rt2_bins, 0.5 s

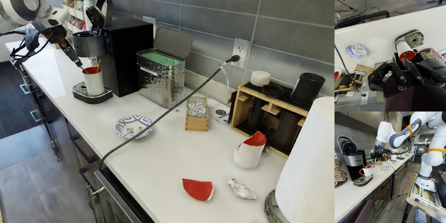R 499 309 230, 42 2 -91, 13 99 8, 32. Camera 246 -586 547, 53 65 -54, 78 -62 1

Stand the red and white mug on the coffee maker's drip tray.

0 128 128 128 128 128 128 161
